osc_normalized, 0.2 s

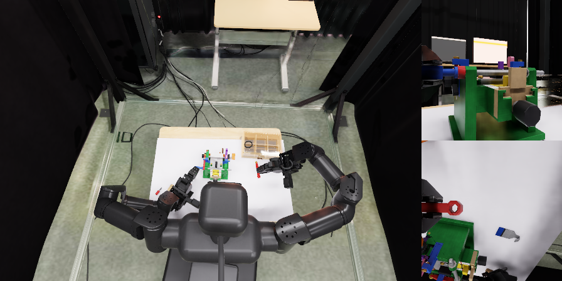R 366 -228 121, -4 71 -70, -13 70 71, 11. L 363 122 115, 85 -52 0, 0 0 -100, 18. Camera -88 36 1337, 46 1 -89, 3 -100 1

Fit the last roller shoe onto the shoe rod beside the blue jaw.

[0.001, 0.002, -0.002, 0.000, 0.000, 0.000, 1.00, 0.000, 0.000, 0.000, 0.000, 0.000, 0.000, 1.00]
